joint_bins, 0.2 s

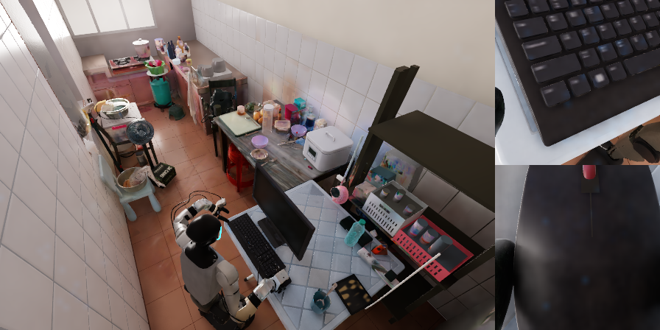R joints 7 -27 -28 -26 58 64 -23, 214 -305 35, 61 -22 -76, -37 -93 -2, 61. L joints -38 64 -12 9 -45 48 -55, 324 154 116, 37 -74 -56, -71 -62 34, 83. Camera -290 -469 1364, 58 44 -68, 61 -79 0

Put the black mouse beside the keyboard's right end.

129 129 129 127 126 127 128 231 128 128 128 128 128 128 128 255
